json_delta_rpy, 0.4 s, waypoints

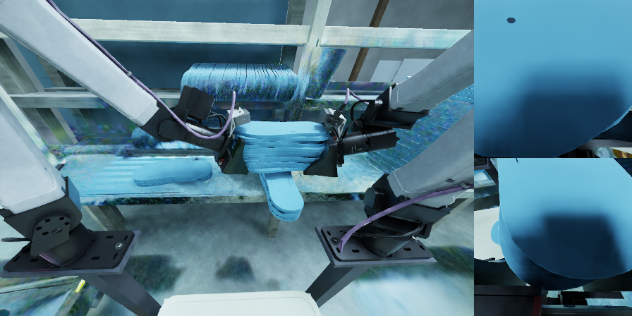R 212 -236 84, 28 87 -40, 96 -29 4, 82. L 220 -34 83, 19 -87 -46, -98 -22 1, 87. Camera -157 -4 351, 83 -4 -56, -3 -100 2

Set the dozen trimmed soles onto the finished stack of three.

{"right": {"position": {"x": 1.3, "y": 40.0, "z": 20.0}, "rotation": {"roll": 6.0, "pitch": 2.2, "yaw": -0.4}, "grip": 0.80}, "left": {"position": {"x": -9.3, "y": 20.3, "z": 35.0}, "rotation": {"roll": -5.2, "pitch": -3.6, "yaw": -3.4}, "grip": 0.94}}
